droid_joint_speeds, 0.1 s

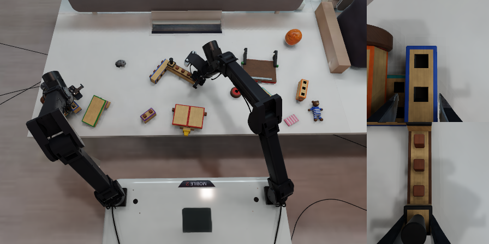R joints 26 141 129 -50 -14 -28, 514 -13 49, 28 42 -86, 84 -55 0, 31. L joints 28 112 76 -24 -9 -14, 401 554 35, 33 38 -86, 71 -70 -3, 49. Camera -42 57 907, 36 -1 -93, -1 -100 1

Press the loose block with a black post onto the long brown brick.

[0.01, 0.07, 0.14, -0.11, 0.01, 0.01, 1.00, -0.03, -0.15, 0.01, -0.17, -0.01, -0.03, 0.43]
